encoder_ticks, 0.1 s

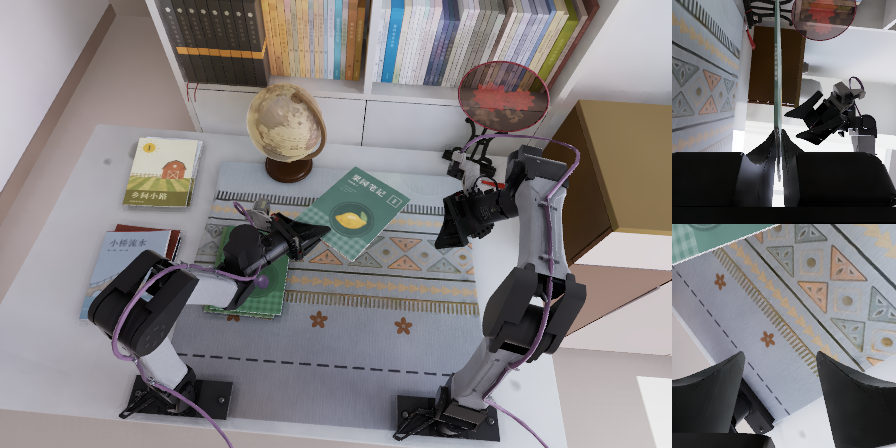R joints -12 107 101 -85 -41 -49, 332 -257 199, 13 65 -75, 62 -64 -45, 70. L joints -27 99 31 63 18 -91, 347 8 165, 71 -70 -8, 10 -2 100, 4. Camera -100 -35 966, 50 2 -87, 7 -100 2
1910,3264,3197,1082,1582,1495,70,1742,3175,2397,2770,2249,1007,4

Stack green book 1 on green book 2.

1929,3253,3183,1107,1532,1622,70,1833,3194,2435,2768,2384,1024,0
